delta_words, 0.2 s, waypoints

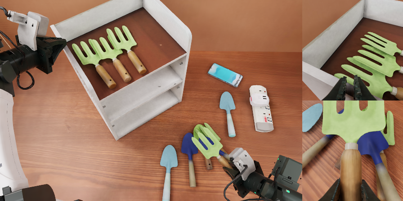R 230 770 168, -46 69 56, 78 1 63, 21. L -257 448 428, 50 39 78, 84 1 -54, 7. Camera 861, -3 87 49, 100 3 0

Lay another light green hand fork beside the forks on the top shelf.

R right 1 up 3 away 1 tipaway 0 close 21 L left 1 down 6 away 2 tipnear 1 close 1
